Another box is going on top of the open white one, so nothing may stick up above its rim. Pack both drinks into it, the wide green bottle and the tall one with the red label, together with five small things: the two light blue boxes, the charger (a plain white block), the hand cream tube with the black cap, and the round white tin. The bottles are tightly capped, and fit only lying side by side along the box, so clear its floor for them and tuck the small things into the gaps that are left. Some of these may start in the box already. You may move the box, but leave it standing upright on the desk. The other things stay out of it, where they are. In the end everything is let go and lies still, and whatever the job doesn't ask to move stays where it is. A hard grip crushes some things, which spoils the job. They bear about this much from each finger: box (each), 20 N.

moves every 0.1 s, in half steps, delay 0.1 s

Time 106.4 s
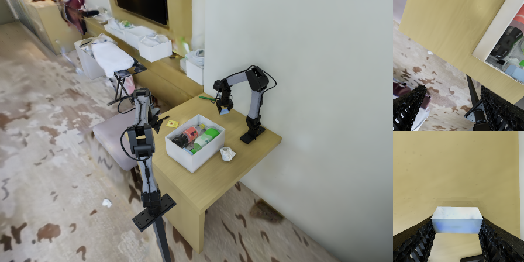C542 R551752574499600501596501527063 L438708477499599515596505473094

R514466484495498496500
R514478484
R510478489
R506478492
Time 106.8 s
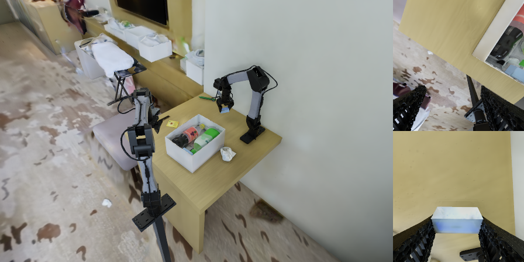C542 R552750573500600499596500527063 L438708477499599515596505473094

R505478494
R504480495
R501486498
R501494498
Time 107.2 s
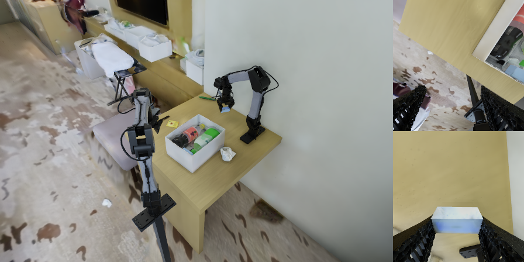C542 R553747572500600499596500527063 L438708477499599515596505473094

hold
hold
hold
hold
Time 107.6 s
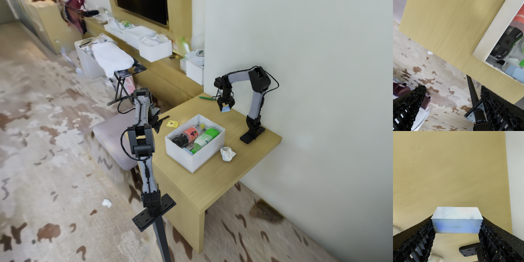C542 R553747572501600499596500527063 L438708477499599515596505473094

R488488483499490502500
R479474466498480504500
R464454441497466505500
R454438421497456507500
R451432408494452508500
R454434401492450507500
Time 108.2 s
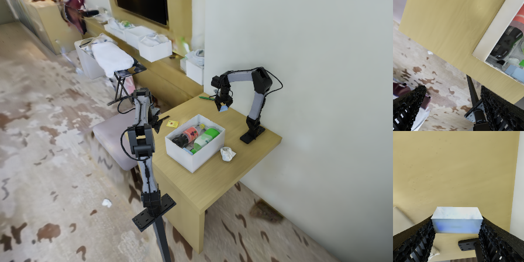C542 R547739564497600500590502544063 L438708477499599515596505473094

R459436399491450505500
R459438399491450505500
R458436401491452505500
R460436402493452506500
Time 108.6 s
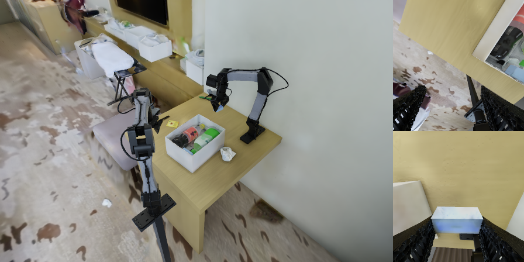C542 R538728549493600498574507567063 L438708477499599515596505473094

R460438402493450506500
R458444403494450504500
R460458411495454502500
R460472417494460499500
